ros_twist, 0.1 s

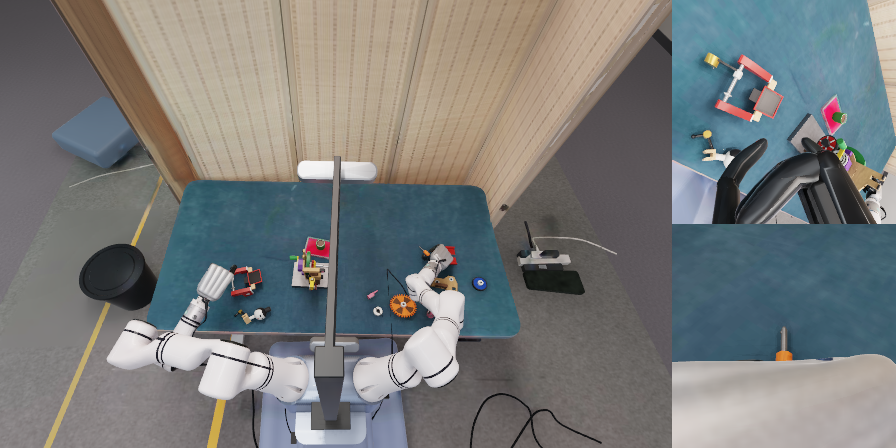R 527 -410 11, 67 43 -60, 58 -81 7, 30, tips -25 95 122, -43 119 146, -35 73 84, -48 74 69, -61 80 56. L 349 352 212, 45 -36 -82, 60 -56 58, 34, tips 28 90 117, 53 122 138, 44 73 82, 57 75 69, 70 80 55. Camera -156 -2 1303, 54 -1 -84, -1 -100 1

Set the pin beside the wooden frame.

right_twist: {linear: {x: 0.008, y: -0.001, z: -0.002}, angular: {x: 0.00, y: 0.00, z: -0.06}}
right_gripper: {position: 0.017}
right_thumb: {thumb_x: 0.010, thumb_y: 0.016, thumb_z: -0.025}
right_index: {index_x: 0.001, index_y: -0.030, index_z: -0.008}
right_middle: {middle_x: 0.000, middle_y: 0.000, middle_z: 0.000}
right_ring: {ring_x: 0.000, ring_y: 0.000, ring_z: 0.000}
right_little: {little_x: 0.000, little_y: 0.000, little_z: 0.000}
left_twist: {linear: {x: 0.000, y: 0.000, z: 0.000}, angular: {x: 0.00, y: 0.00, z: 0.00}}
left_gripper: {position: 0.039}
left_thumb: {thumb_x: 0.000, thumb_y: 0.000, thumb_z: 0.000}
left_index: {index_x: 0.000, index_y: 0.000, index_z: 0.000}
left_middle: {middle_x: 0.000, middle_y: 0.000, middle_z: 0.000}
left_ring: {ring_x: 0.000, ring_y: 0.000, ring_z: 0.000}
left_little: {little_x: 0.000, little_y: 0.000, little_z: 0.000}
